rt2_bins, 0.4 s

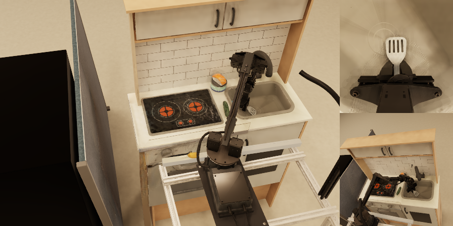R 357 -197 -46, -1 -1 -100, -82 57 0, 14. Camera -592 247 980, 68 -10 -73, -15 -99 0

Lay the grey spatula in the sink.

0 128 128 128 126 128 128 107
